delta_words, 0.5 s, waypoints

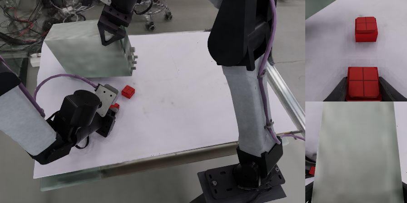R -74 385 486, -38 93 2, 11 2 99, 81. L -63 554 343, 40 54 74, 87 3 -49, 30. Camera 569, 9 82 56, 99 -11 0

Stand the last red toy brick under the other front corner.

R right 0 tipaway 0 close 19 L right 19 up 9 away 20 tipaway 3 cw 1 tipright 4 close 17
